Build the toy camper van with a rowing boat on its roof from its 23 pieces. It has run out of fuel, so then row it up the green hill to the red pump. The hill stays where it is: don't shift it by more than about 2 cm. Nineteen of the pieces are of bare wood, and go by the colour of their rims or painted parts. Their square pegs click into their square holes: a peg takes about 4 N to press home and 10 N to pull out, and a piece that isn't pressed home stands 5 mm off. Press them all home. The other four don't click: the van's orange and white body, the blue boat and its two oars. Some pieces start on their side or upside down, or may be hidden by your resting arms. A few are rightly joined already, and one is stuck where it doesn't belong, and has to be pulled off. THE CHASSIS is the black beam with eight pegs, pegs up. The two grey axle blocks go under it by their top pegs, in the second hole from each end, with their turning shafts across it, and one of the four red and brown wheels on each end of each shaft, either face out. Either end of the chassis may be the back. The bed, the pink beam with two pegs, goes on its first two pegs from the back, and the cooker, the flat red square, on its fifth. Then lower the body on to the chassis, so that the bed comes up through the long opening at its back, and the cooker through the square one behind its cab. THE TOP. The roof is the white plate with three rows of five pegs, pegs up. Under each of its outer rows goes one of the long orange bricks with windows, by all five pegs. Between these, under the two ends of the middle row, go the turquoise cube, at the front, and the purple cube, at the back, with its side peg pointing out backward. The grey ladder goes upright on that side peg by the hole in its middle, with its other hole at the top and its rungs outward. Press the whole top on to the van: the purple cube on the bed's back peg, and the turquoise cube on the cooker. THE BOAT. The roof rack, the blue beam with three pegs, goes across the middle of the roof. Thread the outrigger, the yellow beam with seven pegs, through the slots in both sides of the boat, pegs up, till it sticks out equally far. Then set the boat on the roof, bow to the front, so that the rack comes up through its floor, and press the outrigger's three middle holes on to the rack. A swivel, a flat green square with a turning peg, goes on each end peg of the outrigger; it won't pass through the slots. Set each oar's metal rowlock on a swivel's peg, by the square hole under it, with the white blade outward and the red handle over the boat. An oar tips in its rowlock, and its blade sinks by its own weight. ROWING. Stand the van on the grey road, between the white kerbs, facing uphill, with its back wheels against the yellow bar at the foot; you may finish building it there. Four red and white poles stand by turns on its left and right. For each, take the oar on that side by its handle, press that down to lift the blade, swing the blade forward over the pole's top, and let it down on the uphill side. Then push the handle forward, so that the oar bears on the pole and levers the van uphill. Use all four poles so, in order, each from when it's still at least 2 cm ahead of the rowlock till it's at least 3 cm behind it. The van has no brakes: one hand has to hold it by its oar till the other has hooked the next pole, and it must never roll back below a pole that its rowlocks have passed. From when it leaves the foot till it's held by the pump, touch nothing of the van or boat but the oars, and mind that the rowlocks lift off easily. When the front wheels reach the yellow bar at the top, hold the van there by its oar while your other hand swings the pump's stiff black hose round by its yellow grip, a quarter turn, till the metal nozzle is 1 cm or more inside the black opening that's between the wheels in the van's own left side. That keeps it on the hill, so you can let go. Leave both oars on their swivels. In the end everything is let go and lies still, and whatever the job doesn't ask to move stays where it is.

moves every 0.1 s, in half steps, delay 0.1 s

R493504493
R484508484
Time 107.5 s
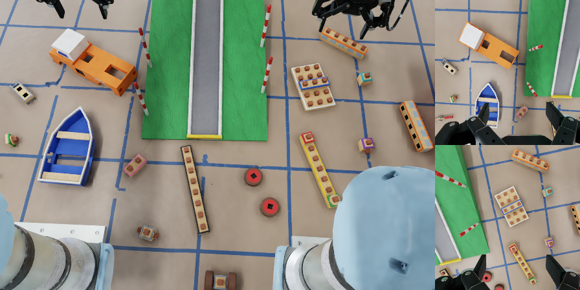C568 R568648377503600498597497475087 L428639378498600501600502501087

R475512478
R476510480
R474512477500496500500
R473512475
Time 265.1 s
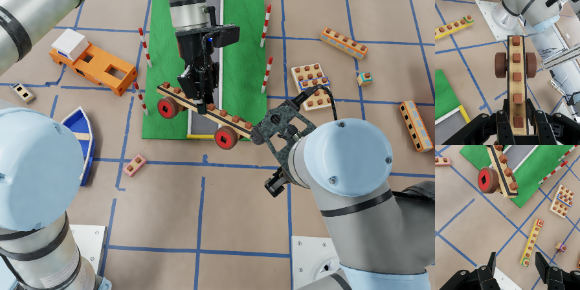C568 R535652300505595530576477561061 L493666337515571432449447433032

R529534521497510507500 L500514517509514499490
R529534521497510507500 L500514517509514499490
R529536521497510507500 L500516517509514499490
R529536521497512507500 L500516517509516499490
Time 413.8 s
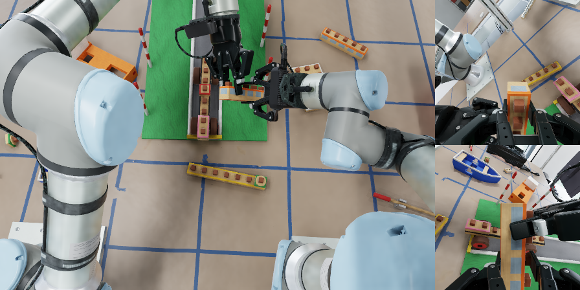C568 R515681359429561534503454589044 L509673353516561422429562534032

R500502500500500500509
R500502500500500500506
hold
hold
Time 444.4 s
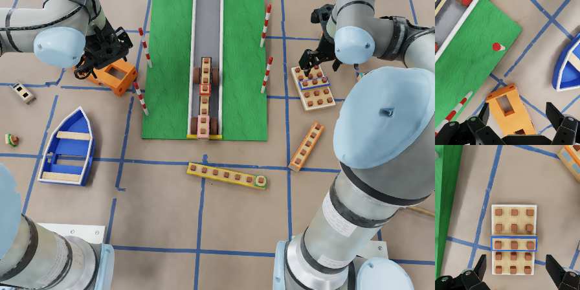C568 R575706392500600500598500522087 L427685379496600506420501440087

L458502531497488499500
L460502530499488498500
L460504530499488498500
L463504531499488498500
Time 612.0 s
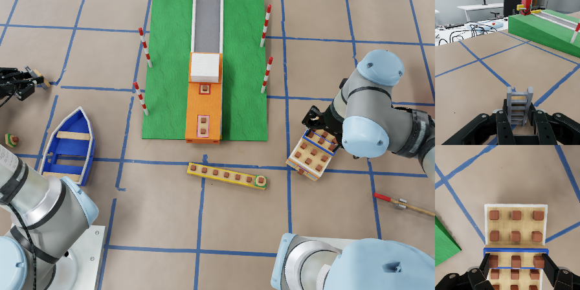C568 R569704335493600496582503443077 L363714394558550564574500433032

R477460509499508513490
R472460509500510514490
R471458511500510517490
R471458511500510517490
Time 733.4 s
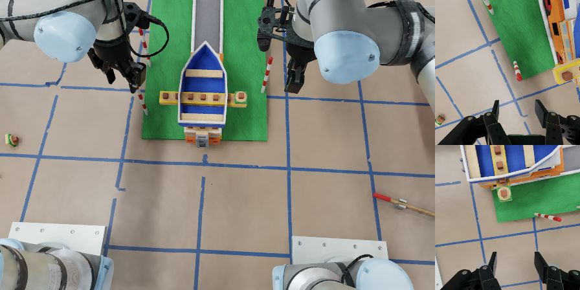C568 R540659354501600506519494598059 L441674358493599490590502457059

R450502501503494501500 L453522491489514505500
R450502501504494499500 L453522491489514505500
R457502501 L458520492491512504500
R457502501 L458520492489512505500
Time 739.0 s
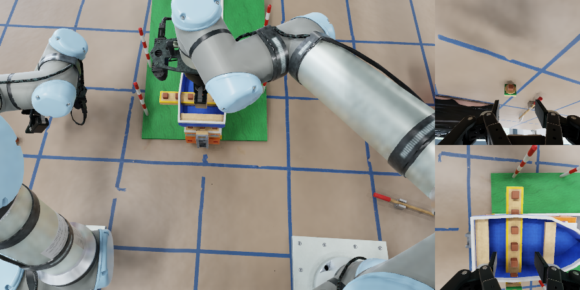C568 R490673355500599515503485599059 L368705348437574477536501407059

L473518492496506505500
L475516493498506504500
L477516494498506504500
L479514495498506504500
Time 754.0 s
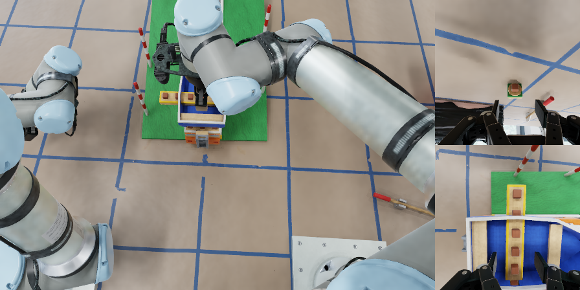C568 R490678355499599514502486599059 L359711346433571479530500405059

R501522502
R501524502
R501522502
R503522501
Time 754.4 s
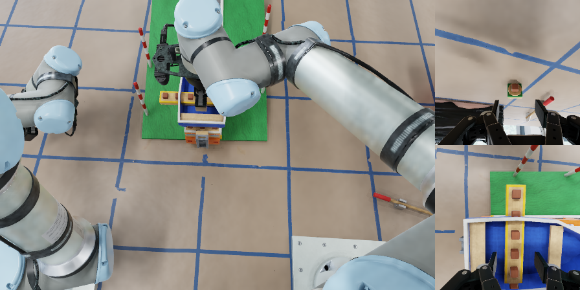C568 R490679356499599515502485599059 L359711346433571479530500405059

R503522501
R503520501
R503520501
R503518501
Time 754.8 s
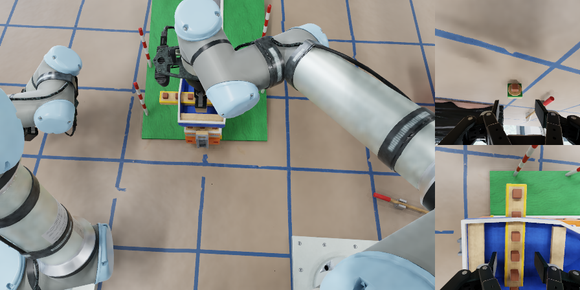C568 R490681356499599515502485599059 L359711346433571479530500405059

R503518501
R503516501
R503516501
R503514501
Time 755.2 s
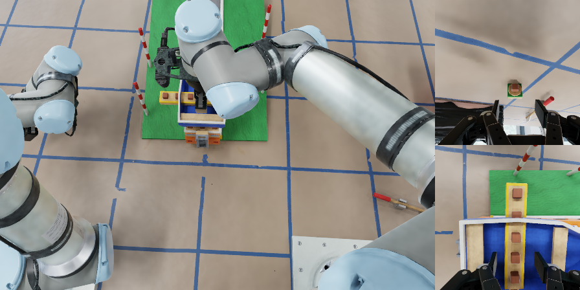C568 R490682356499599515502485599059 L359711346433571479530500405059

R503514501
R503516501
R503516501
R503516501
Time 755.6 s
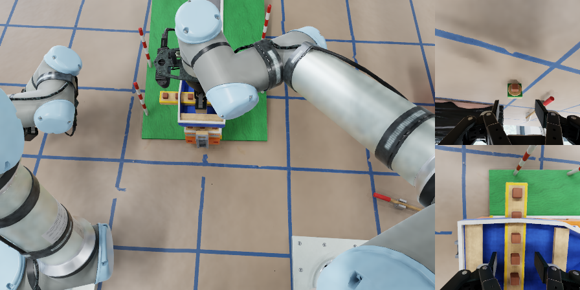C568 R490683357499599515502485599059 L359711346433571479530500405059

R503516501
R503516501
R503516501
R502514499498500501460
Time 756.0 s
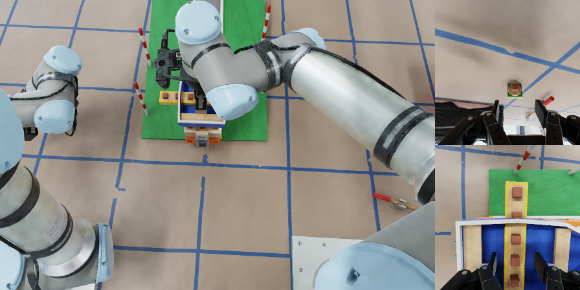C568 R490684357499599515502485599059 L359711346433571479530500405059

R503512498498500501460
R503510498498500501460
R503508498
R502506499499500498460
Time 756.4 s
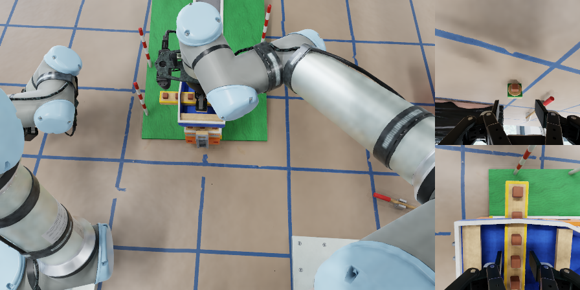C568 R490685357498599515502486599038 L359711346433571479530500405059

R502506499499500498468
R502506499499500498468
R502506499499500498468
R502506499
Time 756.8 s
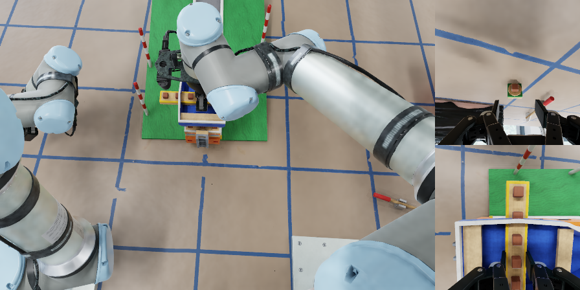C568 R490685357499599514502486599031 L359711346433571479530500405059

R502506499
R502504499
R502504499
R502504499
R502504499
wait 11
R502506499
R503508501
R501510502
R501510502
R502512499
R502512499
R502512499
R502514499
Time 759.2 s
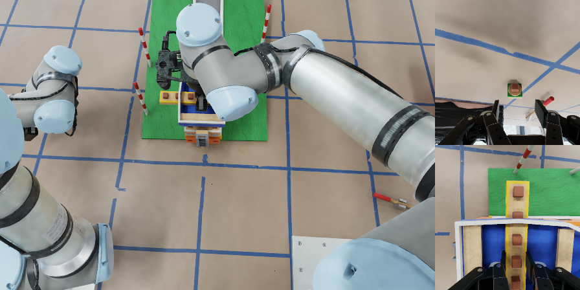C568 R490686357499599515502485599031 L359711346433571479530500405059

R502516499
R502516496
R502514496
R502510496
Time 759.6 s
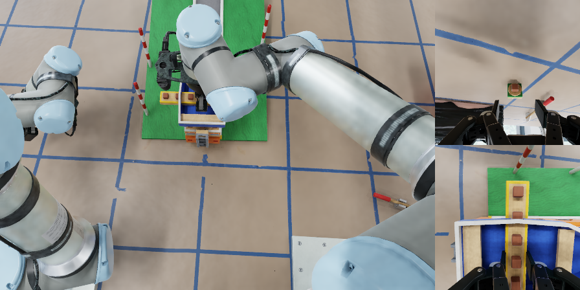C568 R490686357499599515502485599032 L359711346433571479530500405059

R502510496
R502510496
R502510496
R502510496
R502510496
R502510496
R502510496
R502510496
R502510496
R502510496
R502510496
R502510496497500499528
R502510496497500499528
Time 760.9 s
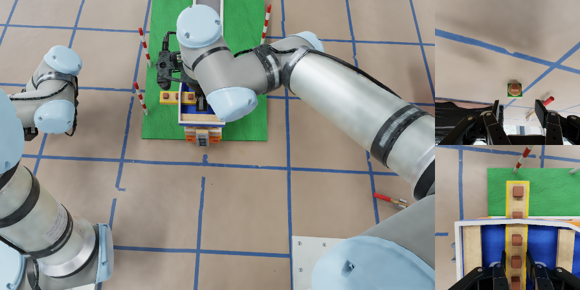C568 R490686357499599515502485599031 L359711346433571479530500405059

R502510496497500499528
R502510496497500499528
R501506497498500501521
R502504499500500500506
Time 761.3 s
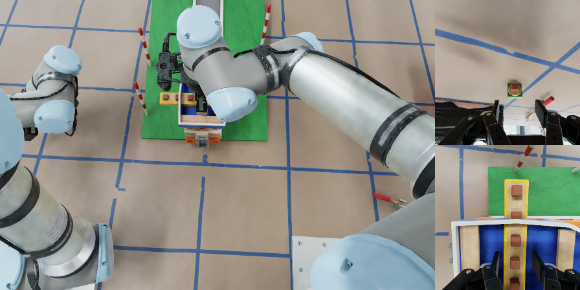C568 R490687357499599514502486599056 L359711346433571479530500405059

hold
hold
hold
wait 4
R499488498
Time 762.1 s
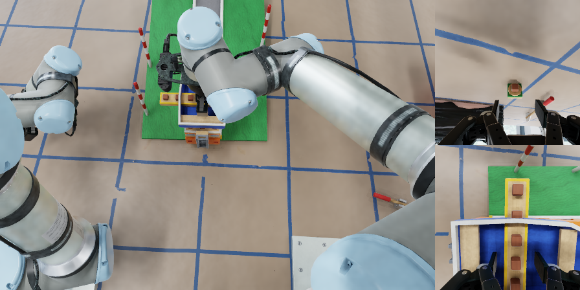C568 R490688357499599514502486599059 L359711346433571479530500405059

R499476496
R499474496
R499462496
R499456496
R498450494
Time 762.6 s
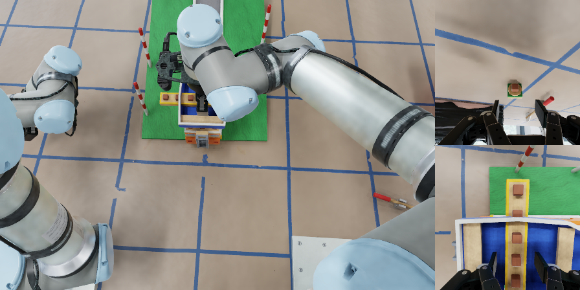C568 R490686356499599514502486599059 L359711346433571479530500405059

R499454496
R498454494
R499454496
R498462497
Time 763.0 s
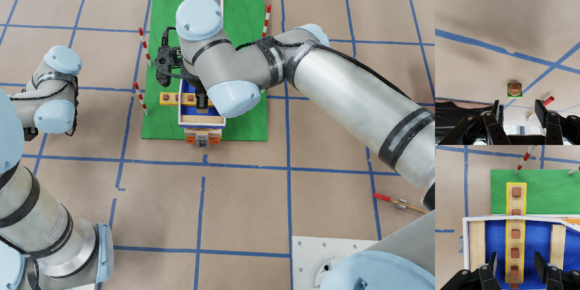C568 R490681356499599514502486599059 L359711346433571479530500405059

R499472498
R497480499
R497488499
R497490499
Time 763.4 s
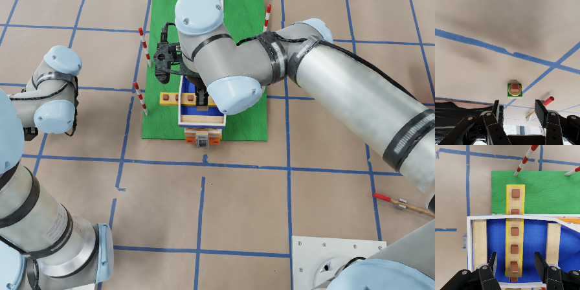C568 R490678355499599514502486599059 L359711346433571479530500405059

R498492501
R498494501
R498494501
R498494501
R498494501
R498494501
R498494501
R500496500
hold
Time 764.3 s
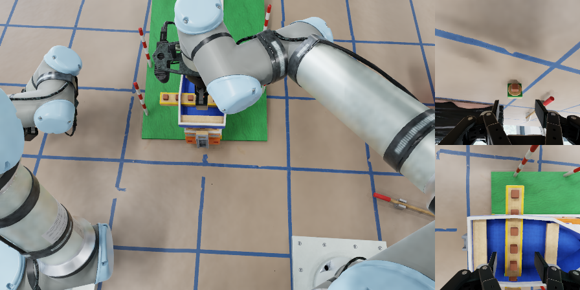C568 R490677355499599514502486599059 L359711346433571479530500405059

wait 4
L493508497
L487514495
L484518494
L480520492
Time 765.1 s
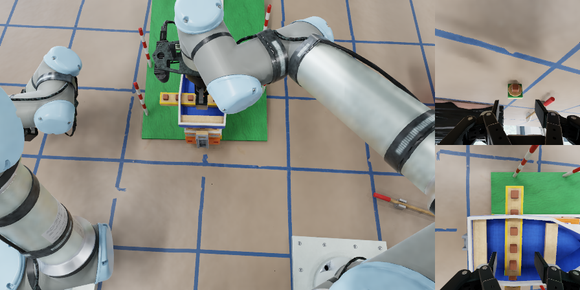C568 R490676355499599514502486599059 L358712345433571479530500405059

L478522493
L478522493
L480522492
L480520492
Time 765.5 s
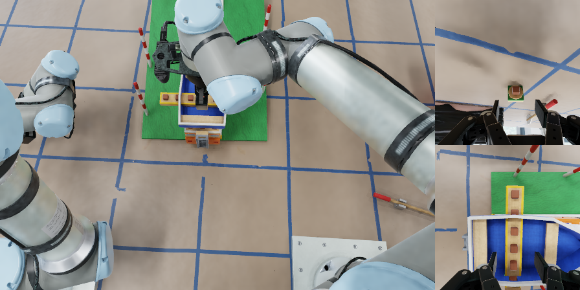C568 R490677355499599514502486599059 L356714345433571479530500405059

L483516493
L484516494
L487514495
L487514495
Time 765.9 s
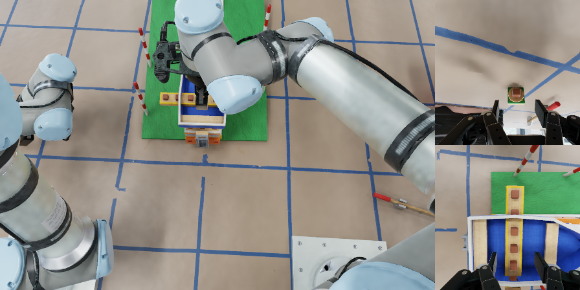C568 R490677355499599514502486599059 L354716344433571479530500405059

L489512495
L489512495
L491510497
L491510497
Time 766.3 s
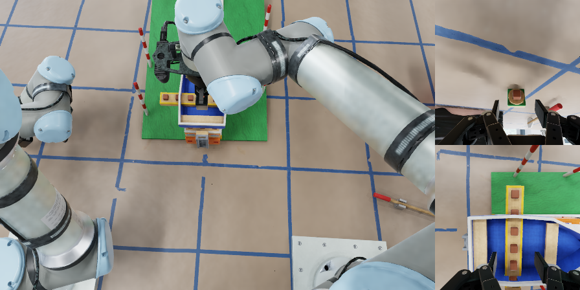C568 R490677355499599514502486599059 L352718344433571479530500405059

L491508497
L492508496
L493506497
L493506497
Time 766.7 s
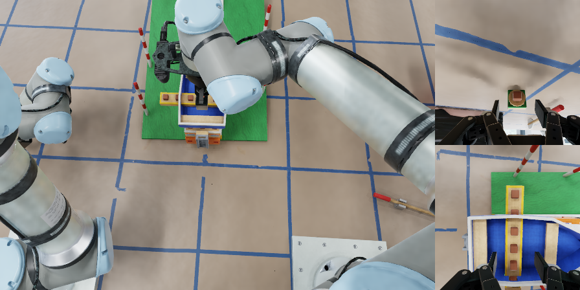C568 R490677355499599514502486599059 L351719343433571479530500405059

L493506497
L493506497
L495506496
L495506496
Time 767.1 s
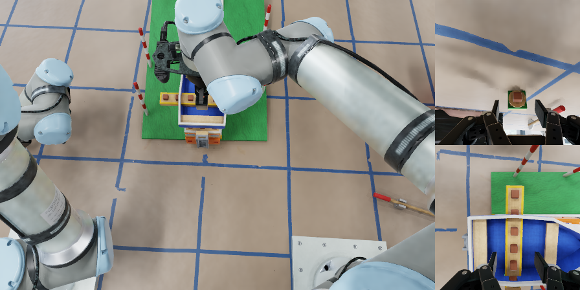C568 R490677355499599514502486599059 L351720343433571479530500405059

L495506496
L493506497
L493506497
L493506497
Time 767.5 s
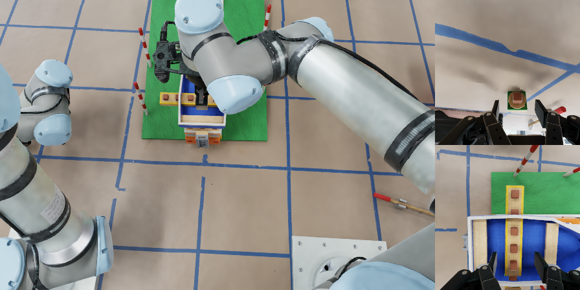C568 R490677355499599514502486599059 L350720343433571479530500405059

L496504498500500500460
L496502498500500500460
L499502498500500500460
hold
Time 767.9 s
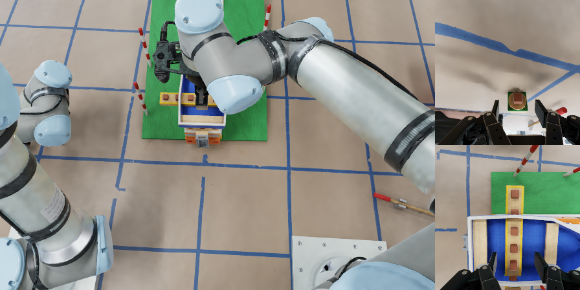C568 R490677355499599514502486599059 L349721343433571479530500405055

L499502498500500500460
L499500498500500500464
L499500498500500500469
L500500500500500500469
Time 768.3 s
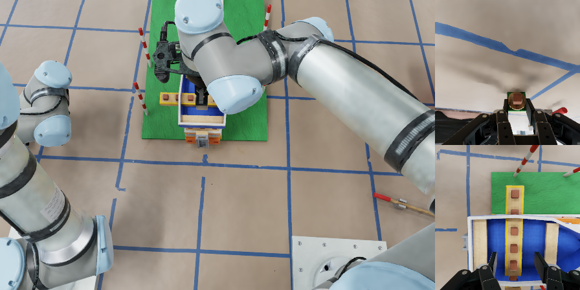C568 R490677355499599514502486599059 L349721343433571479530500405031

L500500500500500500469
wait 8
R510492500 L500488500
R520486501 L502476499
R527480501 L502466499
R537480501498502501500 L508462502502502499490
R543484499 L514462503502502496490
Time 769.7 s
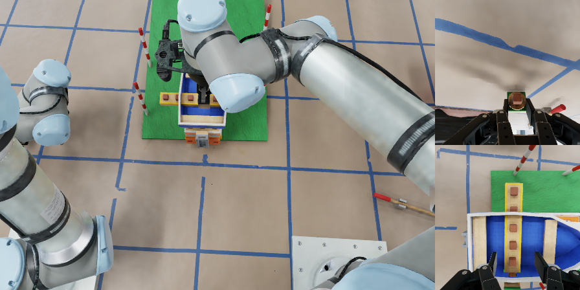C568 R492676356499599514502486599059 L349719342433571479530500405031

R548490499 L519464504504504495490
R549494497498504501500 L524466503504504492490
R549496497 L525468505504504492490
R549496497 L527470503503504491490
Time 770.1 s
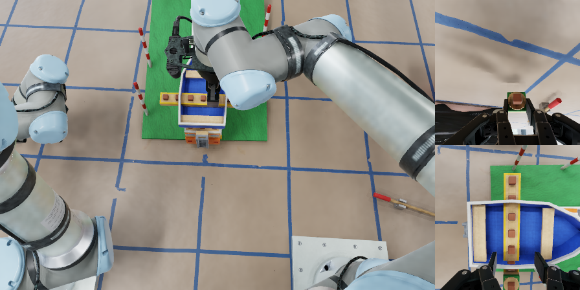C568 R497674356499599513503487599059 L351715343434572480529501404031

R545496498 L524474503504502492490
R547498497499502498491 L527474503505504489490
R545500495499502498491 L531474506505504489490
R548502496499504498491 L535474505506504488490
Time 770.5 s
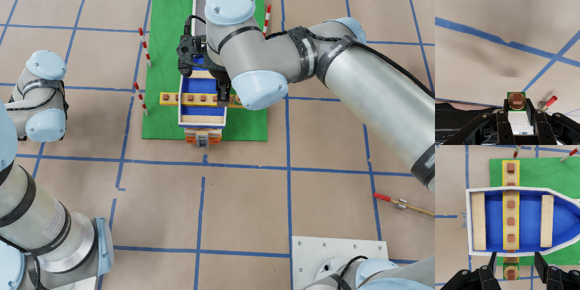C568 R503674356499599513504487599059 L354711343436575482528501404031

R550502495 L538474505505504487490
R550504495 L539474504507504485490
R551504493 L539474504507504485490
R550504495498502501500 L541474506507506485490
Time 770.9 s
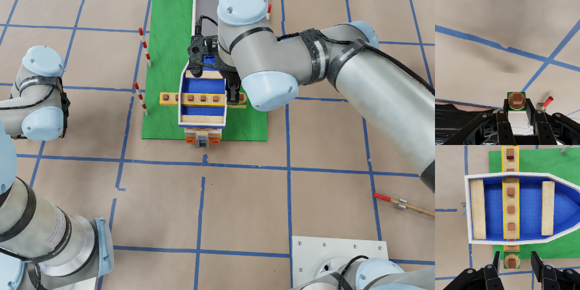C568 R508674355500599513505487599050 L359709343440579485527502404031

R550504495 L541474506507506485490
R538502495 L532480504505504489490
R538502495498502501500 L532480504505504489490
R540504494 L532480504505504489490
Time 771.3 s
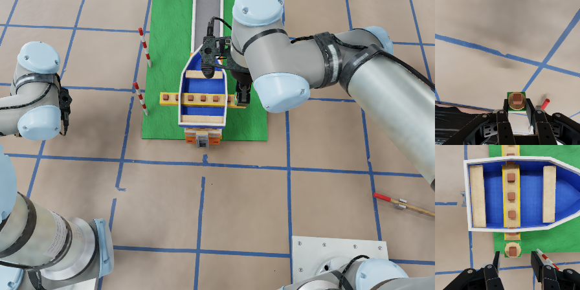C568 R514674355499599512506488599050 L363706344445582488525503403031

R543504492497504499500 L535480505505504487490
R548506491 L538480505505506487490
R549506490 L539478507507506485490
R549506490 L541478506507506485490
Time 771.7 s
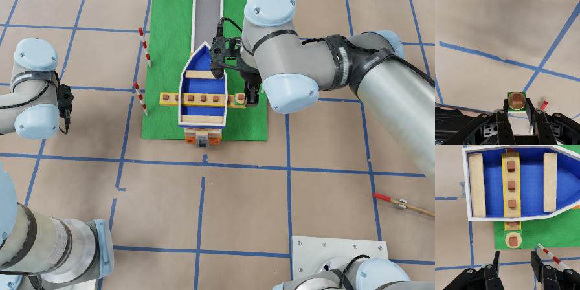C568 R519675355499599511507489599050 L367704344449585491523503403031

R549508490500504500500 L541478506507506485490
R549508490 L541478506507504485490
R539506493 L532482504505504489490
R539506493 L532482504504504488490
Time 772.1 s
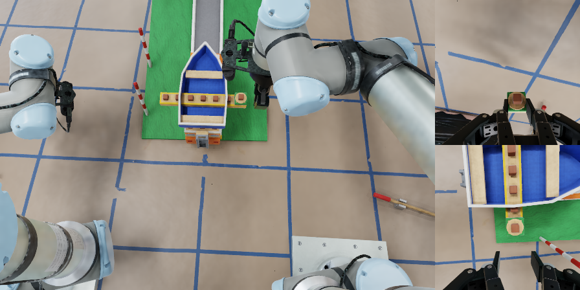C568 R525676354500599511509489599050 L372701345454588494522505402031

R538506491498502501500 L532484504504504488490
R542506490 L535482505505504487490
R544508489498502501500 L538482505505504487490
R547508487497504499500 L539480504507506485490
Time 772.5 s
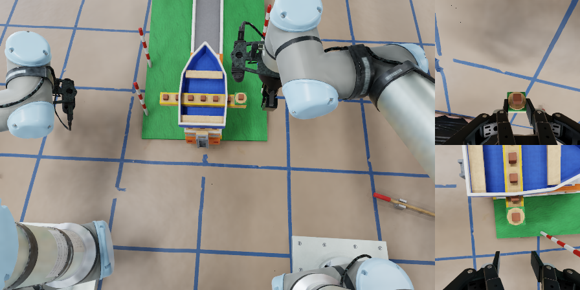C568 R529676353500599511509489599050 L376700345458591496520505402031

R547508487 L539480504507506485490
R549508486 L539480504506506484490
R550508487 L539480504506506484490
R539508490 L532484504504504488490
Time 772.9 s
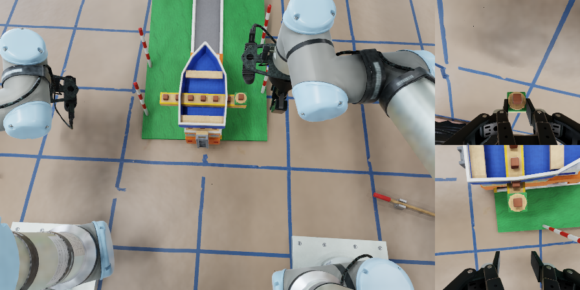C568 R535677352500599510511490599050 L380697346464593499519506402031

R538508488500502500500 L531484506504504488490
R538508488 L531484506504504488490
R540508487498504501500 L535484505504504488490
R544508486 L537484504505504487490
